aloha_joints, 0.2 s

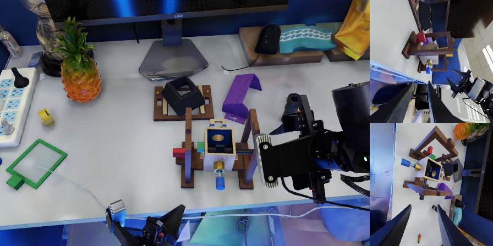R joints 5 60 46 -35 -11 -84, 298 -245 168, 60 24 -76, 79 -4 61, 49. L joints -59 115 27 79 -10 -84, 258 -47 75, 66 -72 -19, 7 -20 98, 29. Camera 71 -12 607, 59 -15 -80, -25 -97 0
[-1.023, 2.012, 0.463, 1.384, -0.170, -1.462, 0.33, 0.090, 1.042, 0.809, -0.615, -0.195, -1.466, 0.56]

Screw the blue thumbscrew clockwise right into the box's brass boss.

[-1.089, 2.053, 0.501, 1.423, -0.314, -1.659, 0.34, -0.051, 1.023, 0.739, -0.520, -0.348, -1.366, 0.56]
